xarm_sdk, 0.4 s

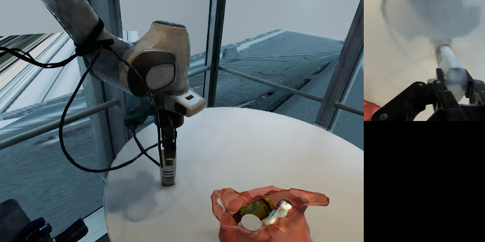R 521 -25 99, 0 0 -100, 67 74 0, 28. Camera 143 -384 532, 66 55 -52, 66 -75 4
arm.set_servo_cartesian([520.8, -24.6, 99.4, 179.9, 0.0, 137.8])
arm.set_gripper_position(275)

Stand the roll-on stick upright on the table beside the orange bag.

arm.set_servo_cartesian([520.4, -24.0, 119.9, 179.9, -0.3, 137.7])
arm.set_gripper_position(0)
